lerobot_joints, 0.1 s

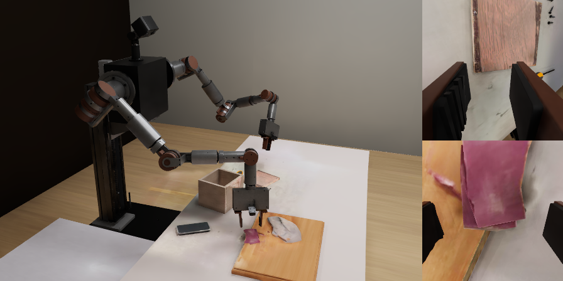R joints -44 83 78 -48 2 91 82, 615 -301 62, 10 -21 -97, -91 -40 0, 72. L joints -115 -67 101 -89 -57 96 -8, 532 359 144, 0 -50 -86, -36 -81 47, 26. Camera 940 -1679 936, -32 88 -34, 94 34 0
{"right_j1.pos": -43.8, "right_j2.pos": 82.7, "right_j3.pos": 78.5, "right_j4.pos": -48.1, "right_j5.pos": 1.8, "right_j6.pos": 90.6, "right_j7.pos": 81.7, "right_grip.pos": 100, "left_j1.pos": -114.9, "left_j2.pos": -66.7, "left_j3.pos": 100.5, "left_j4.pos": -89.2, "left_j5.pos": -56.9, "left_j6.pos": 95.8, "left_j7.pos": -8.0, "left_grip.pos": 37}

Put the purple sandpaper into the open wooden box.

{"right_j1.pos": -43.8, "right_j2.pos": 82.7, "right_j3.pos": 78.5, "right_j4.pos": -48.2, "right_j5.pos": 1.8, "right_j6.pos": 90.6, "right_j7.pos": 81.7, "right_grip.pos": 100, "left_j1.pos": -114.9, "left_j2.pos": -66.7, "left_j3.pos": 100.5, "left_j4.pos": -89.2, "left_j5.pos": -56.9, "left_j6.pos": 95.8, "left_j7.pos": -8.0, "left_grip.pos": 36}
